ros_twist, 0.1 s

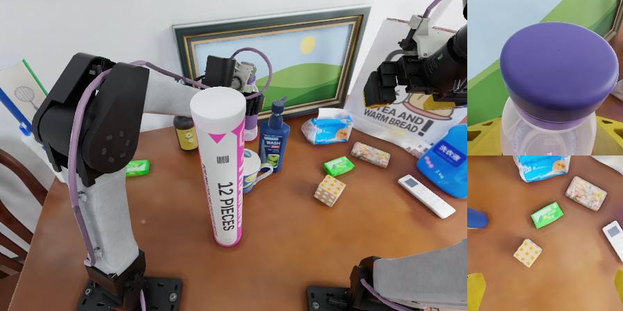R 276 -280 298, 44 -1 -90, -2 -100 0, 94. L 498 -1 161, 77 -46 -44, -48 -87 6, 62. Camera -89 5 540, 68 5 -73, 5 -100 -2

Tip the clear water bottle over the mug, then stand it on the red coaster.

right_twist: {linear: {x: 0.000, y: 0.000, z: 0.000}, angular: {x: 0.00, y: 0.00, z: 0.00}}
right_gripper: {position: 0.094}
left_twist: {linear: {x: 0.001, y: -0.006, z: -0.006}, angular: {x: 0.01, y: 0.04, z: -0.01}}
left_gripper: {position: 0.080}
